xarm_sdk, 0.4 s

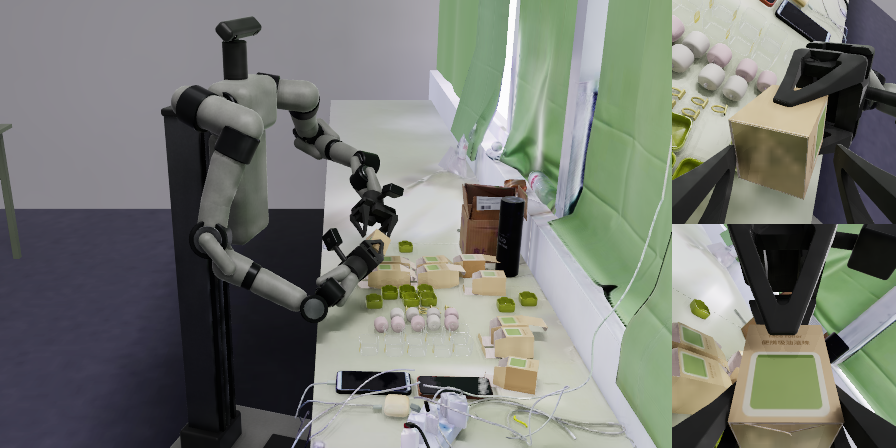R 394 -10 154, 20 97 15, 64 -25 72, 47. L 385 24 171, 28 -81 -51, -72 -53 45, 63. Base. Camera 847 -1666 844, -30 89 -34, 95 32 0
right.set_servo_cartesian([393.6, -10.1, 153.6, 78.0, -42.3, 176.6])
right.set_gripper_position(446)
left.set_servo_cartesian([385.3, 24.0, 171.1, 138.9, -47.0, -21.0])
left.set_gripper_position(593)
base.move(0.0, 0.0, 0.0)

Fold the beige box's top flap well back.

right.set_servo_cartesian([391.8, -8.2, 155.5, 76.7, -41.7, 177.9])
right.set_gripper_position(15)
left.set_servo_cartesian([385.0, 26.8, 173.5, 132.8, -47.1, -20.6])
left.set_gripper_position(604)
base.move(-0.1, -0.1, 0.0)
